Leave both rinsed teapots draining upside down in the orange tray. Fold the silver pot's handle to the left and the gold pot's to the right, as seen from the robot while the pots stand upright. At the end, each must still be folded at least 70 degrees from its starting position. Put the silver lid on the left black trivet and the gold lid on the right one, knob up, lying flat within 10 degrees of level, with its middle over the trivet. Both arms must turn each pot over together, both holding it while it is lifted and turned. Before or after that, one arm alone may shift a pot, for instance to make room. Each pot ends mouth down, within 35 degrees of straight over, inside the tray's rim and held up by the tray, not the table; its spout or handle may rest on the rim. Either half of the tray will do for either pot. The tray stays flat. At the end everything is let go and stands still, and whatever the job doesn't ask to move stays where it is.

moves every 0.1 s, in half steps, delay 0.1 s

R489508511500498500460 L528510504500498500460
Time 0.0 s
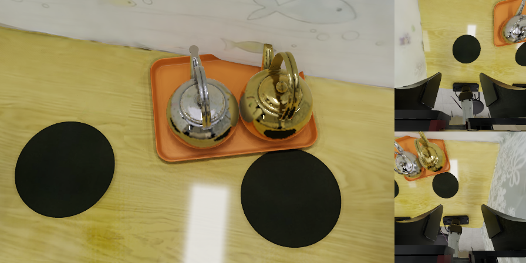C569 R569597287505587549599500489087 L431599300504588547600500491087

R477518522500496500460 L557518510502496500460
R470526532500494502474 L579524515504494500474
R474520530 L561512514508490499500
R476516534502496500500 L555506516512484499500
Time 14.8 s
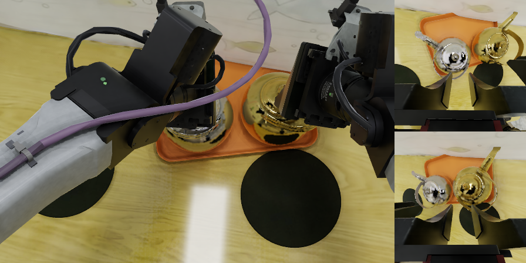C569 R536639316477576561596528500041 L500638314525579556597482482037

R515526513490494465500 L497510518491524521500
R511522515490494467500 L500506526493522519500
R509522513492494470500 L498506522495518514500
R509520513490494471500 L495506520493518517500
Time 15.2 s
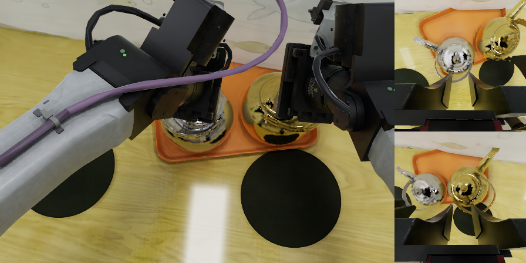C569 R537641317484580557599517503041 L500641315523584549596491472037

R511516513490494471500 L497506520493518517500
R509516515490492469500 L500508522493520519500
R509516513490494471500 L497512518493518517500
R511516509492496476500 L497508514497512512500
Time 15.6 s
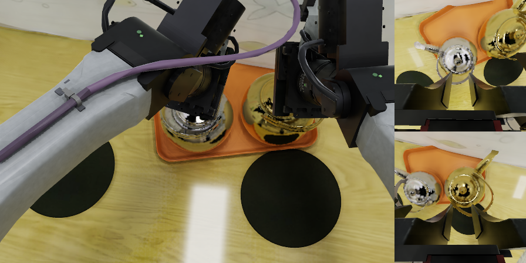C569 R537642318490583555600508506041 L501642317519588543593498464037

R511514507495498482500 L497502510498506506500
R510510505495500486500 L497496510
R506510506495500488500 L501494514
R506510506495500490500 L501492516
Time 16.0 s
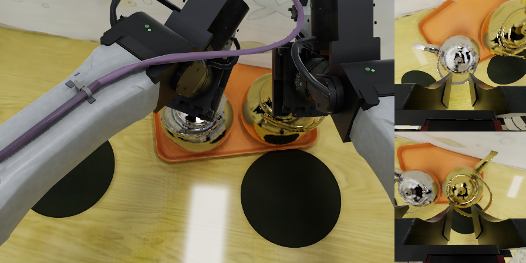C569 R537643318493584553600504507041 L500643316517590541592500462037

R504508506497500492500 L503492516
R502506504498500494500 L501496514
L499500510
L499502508
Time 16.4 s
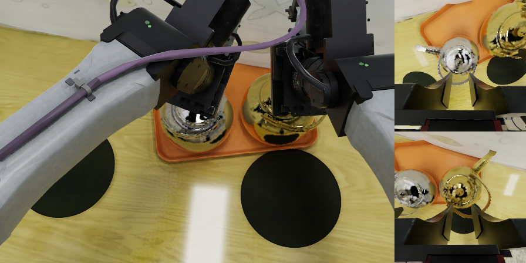C569 R538644319496585552600500507041 L500642318517589542592500461037

L500500506
hold
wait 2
R497508512 L503512508502500498505
R495514520 L505522512502500498505
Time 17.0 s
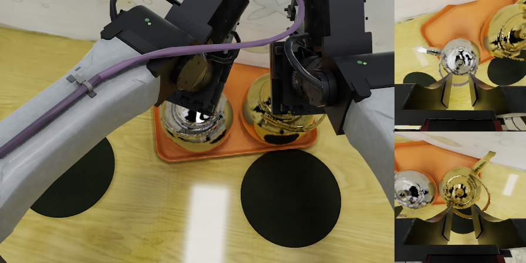C569 R538644319496585552600500507041 L500643318517589542592500461039

R496518526 L505528516
R494516526 L507532518
R494508528 L507532516
R494502530508498503500 L507530514
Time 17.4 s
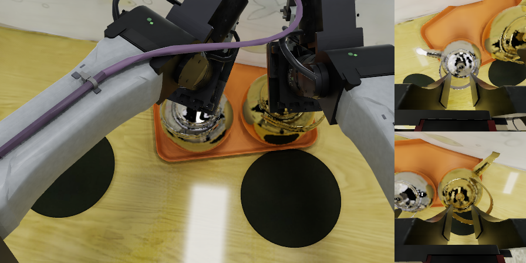C569 R538648321497587549600500507041 L500645320517589542592500462042

R494500530508498503500 L507530512
R492500533508498503500 L507532512
R492500535510498503500 L505534510502502498500
R494498530510498503500 L504530506
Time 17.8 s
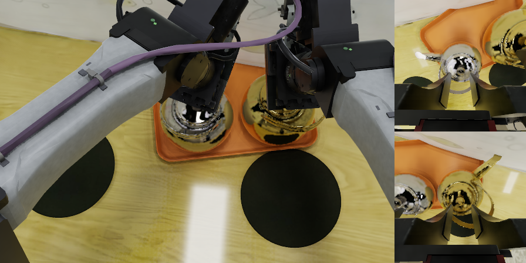C569 R537649323497588548600500507041 L501647322517589543592500461042

R494496524510498503500 L502524504
R494496522508500503500 L504518504
R495496520508500503500 L504518502
R495496520508500503500 L502518502
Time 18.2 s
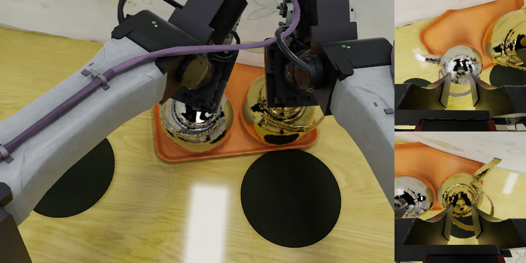C569 R537649324497587549600499508041 L501648322518589543592500461042

R495496518508500503500 L502518500
R495496516506500504500 L502514500
R497498510504500504500 L502508502
R496498506 L502502502
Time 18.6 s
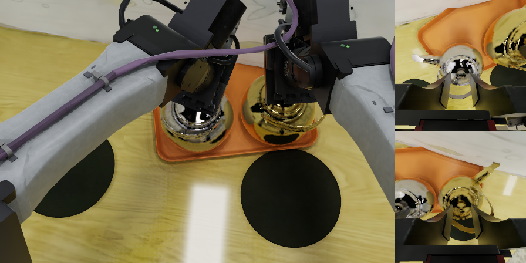C569 R537649326496586551600500508041 L501650322518589543592500461042

hold
hold
hold
hold
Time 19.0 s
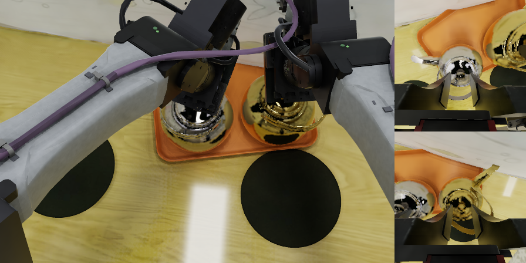C569 R537649326496585552600500508041 L501650323519588543592500461042

R500500498500500500460 L500500498500498500460
R500500498500500500460 L498500498500498500460
R500502498500500500476 L500500500500500500477
R500502496498500500482 L498500498500498500480
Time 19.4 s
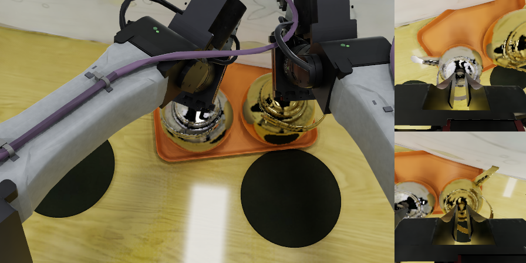C569 R537648327496585553600500508018 L501650323519588543592500461021

R502504496498500500482 L498500498500498500480
R500504496498500500482 L498500498500498500480
R500504496
R500504496
R500504496
R500504496
R500488496 L500484500
R502474496 L500470498
R502458496 L500456498
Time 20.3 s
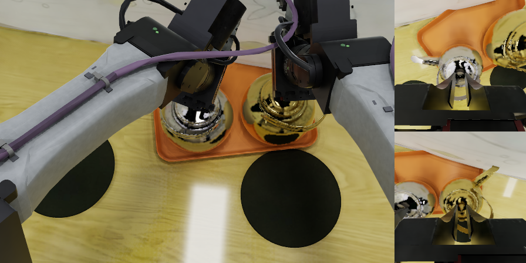C569 R537648327496585552600500508018 L501650323519588543592500461021

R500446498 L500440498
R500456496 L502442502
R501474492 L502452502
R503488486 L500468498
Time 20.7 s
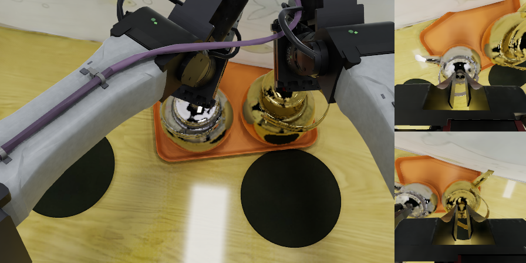C569 R537643328496585553600500508018 L502646323519588544592500461000

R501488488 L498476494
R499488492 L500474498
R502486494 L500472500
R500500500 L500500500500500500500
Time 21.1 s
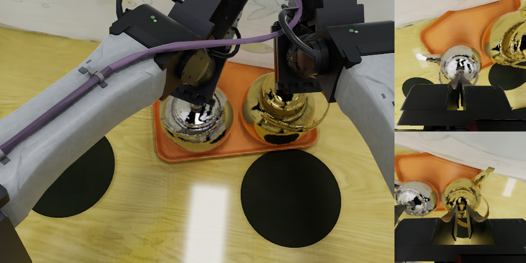C569 R537643327496586551600500508018 L501645322518589543592500461000

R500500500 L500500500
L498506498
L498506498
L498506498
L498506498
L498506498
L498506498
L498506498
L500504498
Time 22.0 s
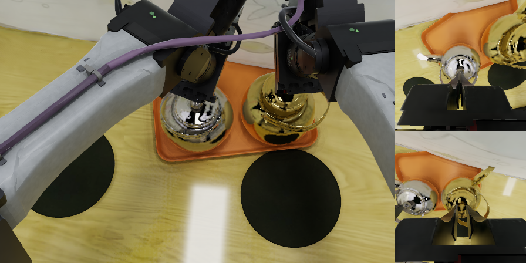C569 R537643326496586551600500508018 L501644323519588543592500461000

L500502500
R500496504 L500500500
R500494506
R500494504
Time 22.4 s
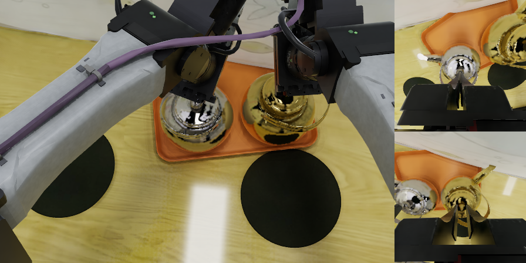C569 R537644326496586551600500508018 L501644323518588543592500461000

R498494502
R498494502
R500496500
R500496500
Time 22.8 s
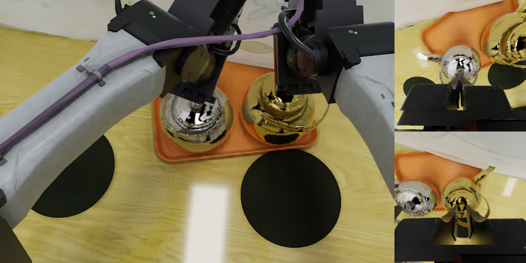C569 R537644327496586551600500508018 L501644322518589542592500461000

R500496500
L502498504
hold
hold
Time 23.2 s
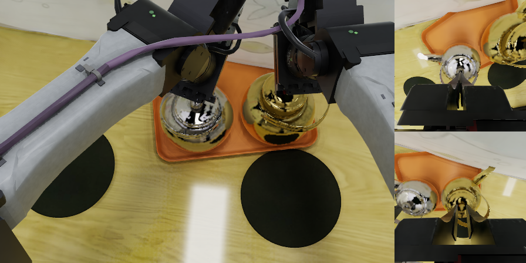C569 R537643327496586552600500508018 L501644323518588543592500461000

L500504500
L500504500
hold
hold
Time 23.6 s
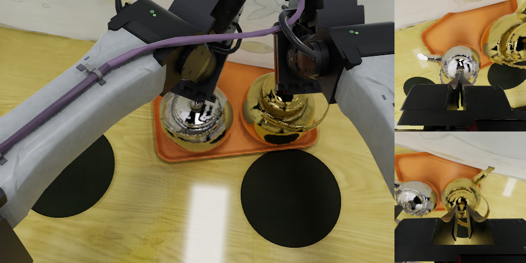C569 R537643327496585552600500508018 L501644323518589543592500461000

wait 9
L500500500502500498540
L500500500502500498540
L500500500502500500531
hold
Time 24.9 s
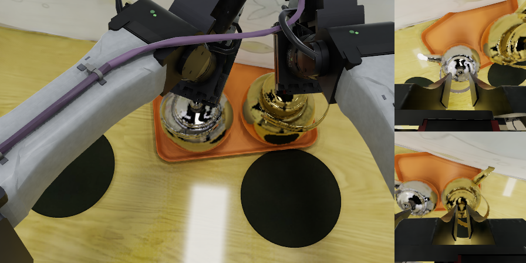C569 R537643327496585552600500508018 L501644323518589543592500461041

hold
hold
hold
hold
hold
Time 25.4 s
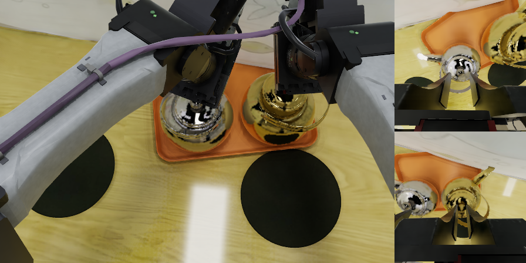C569 R537643327496585552600500508018 L501645322518589542592500461042

L502496502
L502504502
L502512502
L500514500
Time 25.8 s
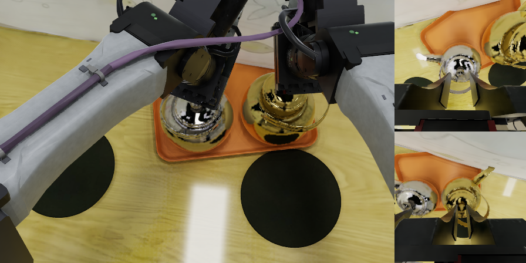C569 R537643327496585552600500508018 L501647322518589542592500461042

L502504502
L504502504
L504502504
L502506502
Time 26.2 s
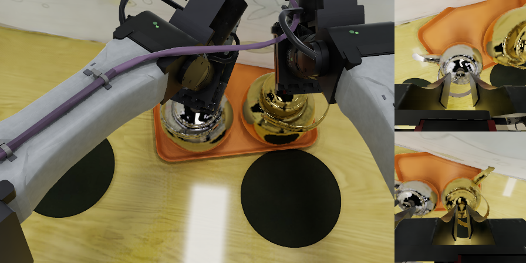C569 R537643327496585552600500508018 L501649322518589542592500461042

L502506500
L502500502
hold
hold
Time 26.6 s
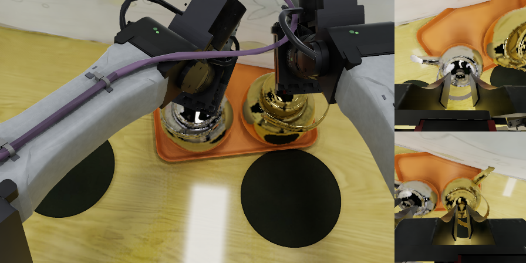C569 R537643327496585552600500508018 L501650322519588543592500461042

L498500496
L496498496
L496500496
L496500496
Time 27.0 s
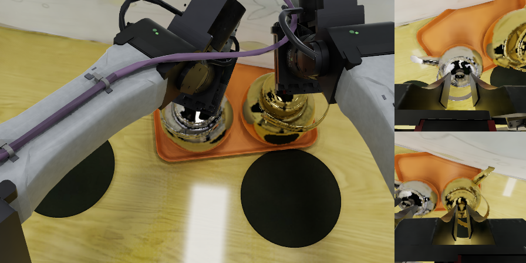C569 R537643327496585552600500508018 L501650322519588543592500461042

L498498498
hold
hold
L498500498498500500460
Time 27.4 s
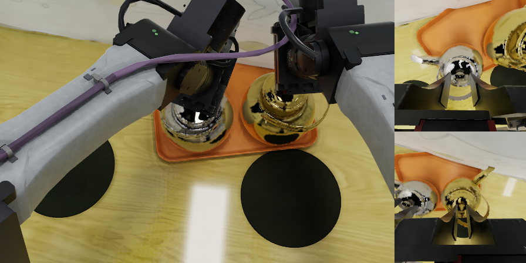C569 R537643327496585552600500508018 L501650322519588543592500461042

L498498498498500500460
L500502498498500500476
L500502498498500500481
L500502498498500500481
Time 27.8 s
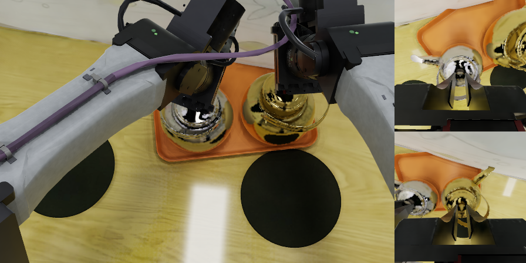C569 R537643327496585552600500508018 L501650322519588543592500461021

L500502498498500500481
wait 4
L500488500
L500474500
L502460502
L502450504
L504462504
L502476504
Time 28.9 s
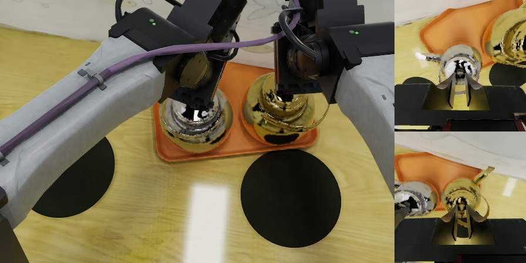C569 R537643327496585552600500508018 L501645322518589542592500461021

L502486504
L504486506
L507484508
L507484510506500496490
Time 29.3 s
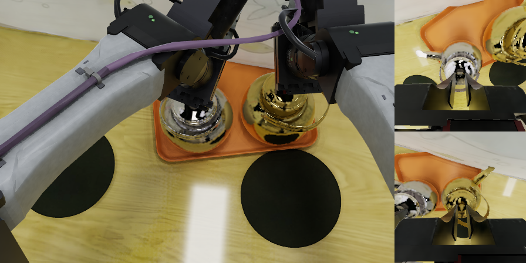C569 R537643327496585552600500508018 L500645321517590541592500461021

L507486510506500496490
L507488508
L507488508
L505490508
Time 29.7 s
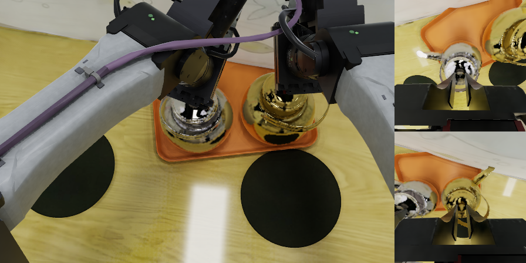C569 R537643327496585552600500508018 L500645321518589542592500461021

L504492506
L502494506
L502494504
L504494506
L502494504
L502494504
L502496502
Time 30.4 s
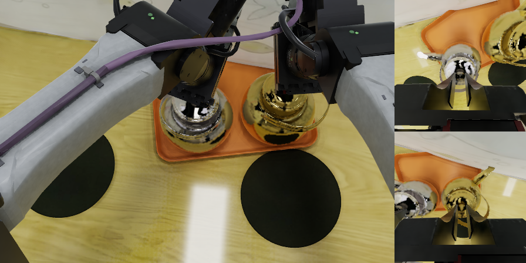C569 R537643327496585552600500508018 L501644322518589543592500461021

hold
hold
hold
hold
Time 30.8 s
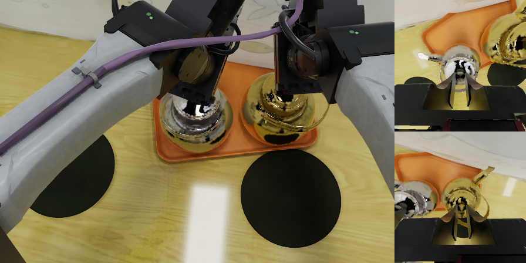C569 R537643327496585552600500508018 L501643322519588544592499461021

L498504498
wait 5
R503464482504500500490 L469468488
R505428462506498502490 L440436480500496500490
R506418437 L416434470
R505426421 L401454459496496502490
R504452414496498502490 L398488449490500505490
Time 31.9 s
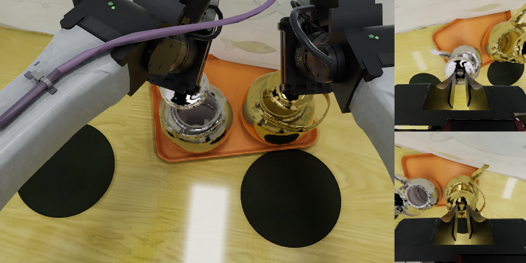C569 R537630322495581558600500508018 L492630322521584551594497466021

R501494430488498501490 L431518457487504509490
R499518430484498501490 L435532460487506509490
R499528428484496501490 L433538461488508507490
R498526416486496501490 L415540458490506505490
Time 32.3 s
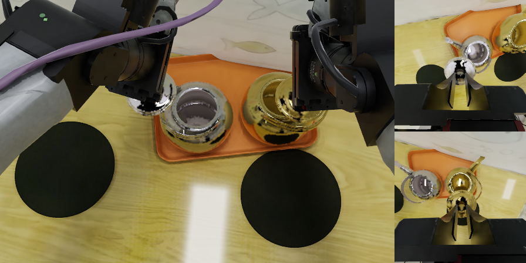C569 R539628312495583556600500508018 L480632316518586548595498468021

R496512436490496503490 L440522476496506502490
R496516444494498502490 L449520485500506500490
R498530448492498503490 L451530485500508502490
R500544440490498503490 L432546479496506502490
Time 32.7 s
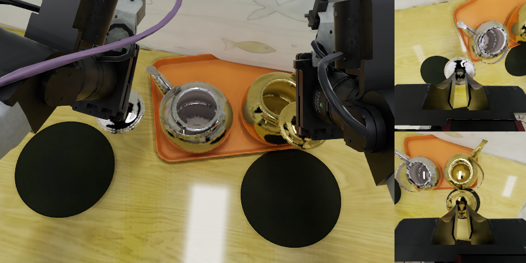C569 R539630302495584554600501508018 L469635311517587547595498470021

R497530460494498502490 L449534485498506502490
R498532468 L455534489500506502490
R498540472 L455540487500508502490
R500554466 L438552478498506502490
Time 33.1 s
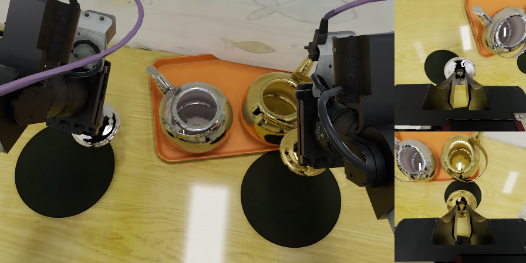C569 R540635295495586551600501508018 L459640308515587546596499472021

R499536482 L453540485498506502490
R499540492506498502490 L459542489500508502490
R500550498508498501490 L459548491500508500490
R503570492508498501490 L445562482498506500490
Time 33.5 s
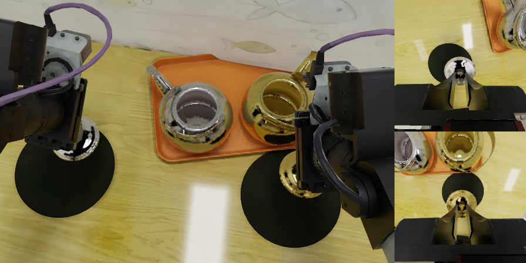C569 R541643290495587550600501508018 L450647305513588546596499474021

R502550498508498501490 L461548487498506500490
R503552510510498501490 L474548494500508500490
R501552518512498501490 L484548499502508500490
R503564514510498499490 L480556495502506500490
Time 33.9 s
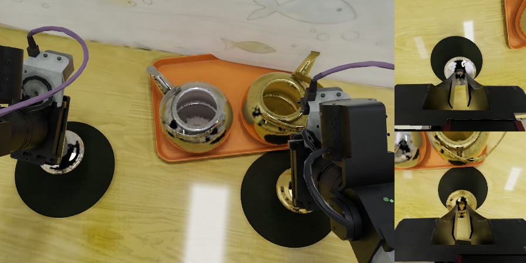C569 R541653287495587550600501508018 L443655302512588545597499475021

R505560512508498499490 L482554495
R503538518508498499490 L490534501502508500490
R503534520506498500490 L496530506502508500490
R503534518 L500532506500508500490
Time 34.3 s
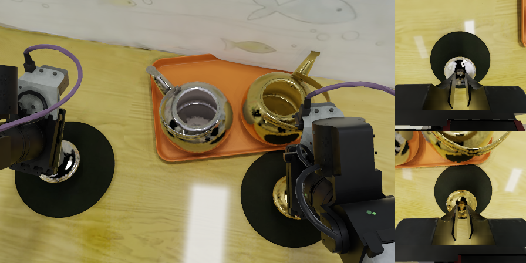C569 R541659287495586552600501508018 L441660301511588546597500476021

R505540512 L502540500498506498490
R504540506 L502542496496506498490
R505536508 L502542496494506498490
R505532508 L502540496494506498490
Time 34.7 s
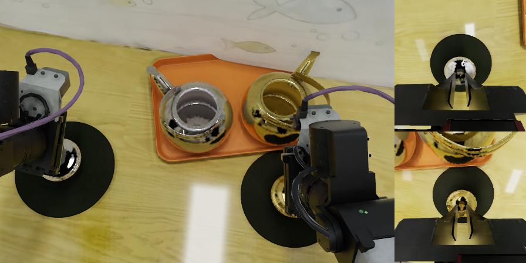C569 R541663287495585552600501508018 L441663302512587548597500476021

R505532508 L502540496494506500490
R504532506 L502540494494506500490
R504530504 L502538494492506501490
R504524504 L502532494492506501490
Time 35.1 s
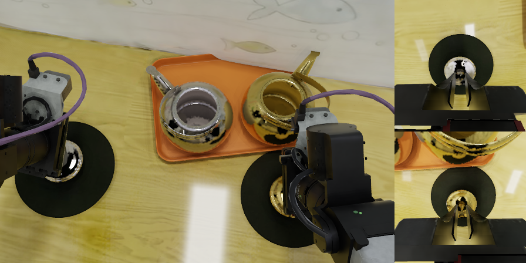C569 R541666288495585552600501508018 L441665302512587549597500476021

R504518504 L502528494492506501490
R504516504 L501524492492506501490
R504516502 L501526490492506501490
R506516500 L501526490492506501490
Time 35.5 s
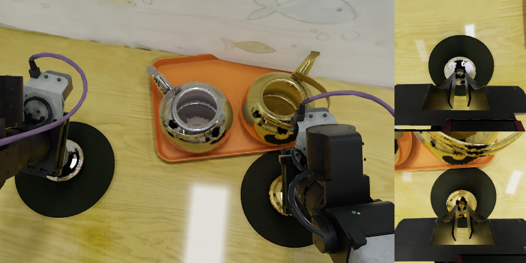C569 R541667288495585553600501508018 L441666303512587549597501475021

R504514498 L501522490492504499490
R502508500 L502512494
hold
hold
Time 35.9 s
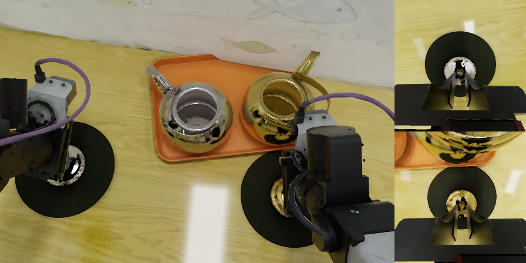C569 R542668288495585552600500509018 L441668301513588545596500473021

hold
hold
hold
R500500498500500500524 L500500500500500500522
R500500498500500500525 L500500500500500500523
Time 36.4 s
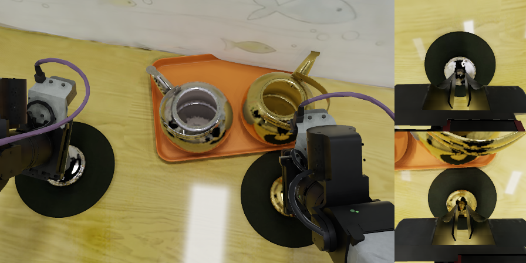C569 R542668288495585552600500509020 L441668301513588545596499473022

R500500498500500500522 L500500500500500500520
hold
hold
hold
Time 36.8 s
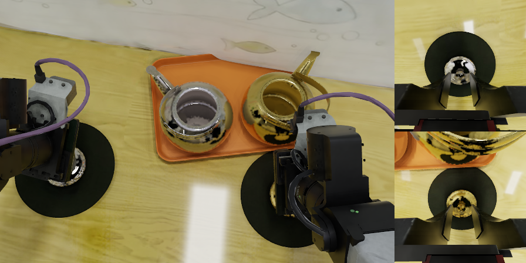C569 R542668288495585552600500509042 L441668301513588545596499473042

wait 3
R502472500 L500474500
R502444502 L498450500
R500426504498492498500 L500436500501494488500
R497416510498486498500 L504426502502490476500
R487428509492478499500 L518436495501486462500
R478440504486474497500 L535446488497484452500
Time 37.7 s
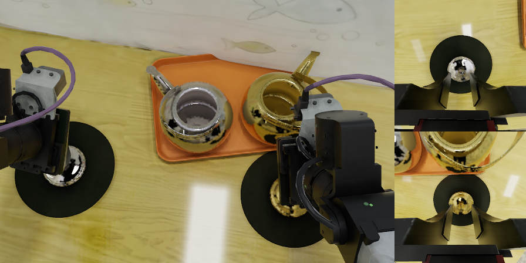C569 R541657292493583555599500514042 L440661303518586548597493477042

R465446510482470499500 L555454486496482446500
R453452517480470499500 L569452489496482444500
R441462522480468501500 L578456491496482444500
R434464525482468501500 L580462490496482444500
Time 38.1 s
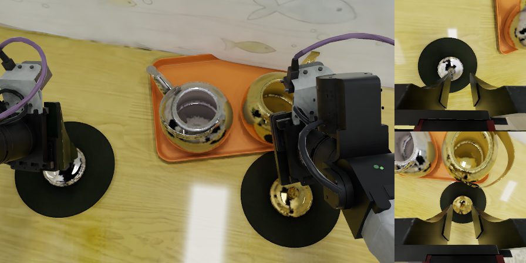C569 R536648299486585551596500527042 L447657302534580549594470485042

R449474514484476501500 L568472491497484456500
R447476518486478501500 L568474493497486458500
R443476522486478501500 L574472497501486456500
R442476526486478501500 L570472499501488460500
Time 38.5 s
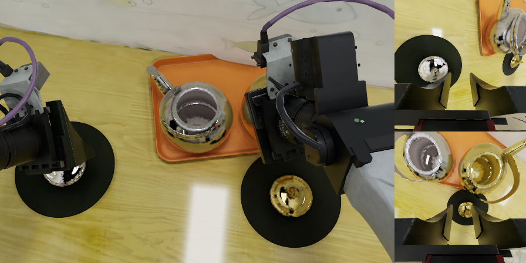C569 R528643305479586546593502537042 L455656301545574550587452493042

R436478528488478501500 L570470499501488458500
R436480526488478501500 L572466503501488458500
R436484526490478501500 L570468501503490458500
R432486531490478501500 L570468501501490458500
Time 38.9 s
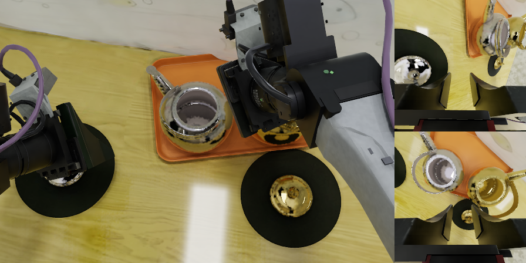C569 R518639314473586543588504547042 L464656299554567552578437499042

R432490531490476499500 L570466503503488456500
R434492529492478499500 L567464505503490458500
R432498527492476499500 L566462503503490456500
R430502527492476499500 L567458505505490454500
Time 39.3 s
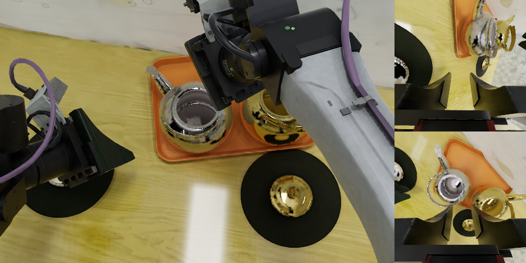C569 R508637322469586541583504555042 L472656299561558554566425505042

R438504524492478499500 L561460506505490458500
R436514524490478497500 L560462504503490454500
R435522523490476497500 L561460508503490450500
R447522516490480497500 L551464507501492458500
